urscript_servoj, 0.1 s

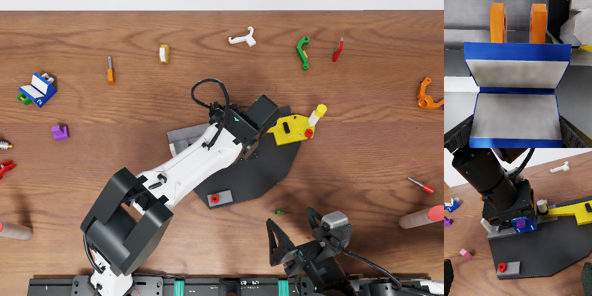R joints 95 20 23 -42 64 61, 138 -108 207, 86 41 -28, 28 -87 -40, 94. L joints -42 113 84 -52 -11 -56, 321 3 73, 24 5 -97, 24 -97 1, 56. Camera 41 24 908, 32 0 -95, 0 -100 0
servoj([1.6595, 0.3549, 0.4059, -0.7333, 1.1101, 1.0726]) # right
rq_move(3) # right
servoj([-0.7361, 1.9780, 1.4705, -0.9151, -0.1907, -0.9777]) # left
rq_move(105) # left

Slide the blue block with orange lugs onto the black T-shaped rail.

rq_move(0) # right
servoj([-0.7173, 1.9926, 1.4579, -0.8934, -0.1916, -0.9484]) # left
rq_move(213) # left
